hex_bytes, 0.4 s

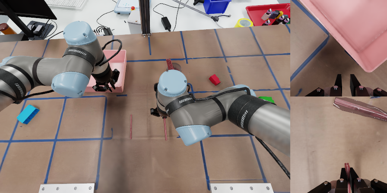R 57 630 180, 0 100 0, 100 0 3, 7. L -191 562 301, 0 100 0, 71 0 70, 15. Camera 704, -5 91 41, 100 5 0

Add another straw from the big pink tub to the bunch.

7FE3E593D8147F9815FFFC7AAEC8257FE8023C8D2F
